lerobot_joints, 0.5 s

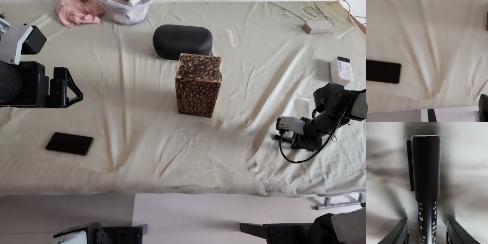R joints -15 104 59 -44 0 -80, 290 -356 13, 0 0 -100, 91 -42 0, 35. L joints 12 78 97 -83 7 11, 279 318 314, 46 -3 -89, -2 -100 2, 98. Camera 67 60 572, 49 -1 -87, -2 -100 0
{"right_j1.pos": -14.8, "right_j2.pos": 104.3, "right_j3.pos": 58.7, "right_j4.pos": -44.3, "right_j5.pos": 0.0, "right_j6.pos": -79.8, "right_grip.pos": 36, "left_j1.pos": 12.2, "left_j2.pos": 77.7, "left_j3.pos": 97.2, "left_j4.pos": -83.2, "left_j5.pos": 7.1, "left_j6.pos": 11.3, "left_grip.pos": 100}

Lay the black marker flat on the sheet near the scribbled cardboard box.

{"right_j1.pos": -14.8, "right_j2.pos": 104.4, "right_j3.pos": 58.8, "right_j4.pos": -44.4, "right_j5.pos": 0.1, "right_j6.pos": -79.8, "right_grip.pos": 7, "left_j1.pos": 12.2, "left_j2.pos": 77.7, "left_j3.pos": 97.2, "left_j4.pos": -83.2, "left_j5.pos": 7.1, "left_j6.pos": 11.3, "left_grip.pos": 100}
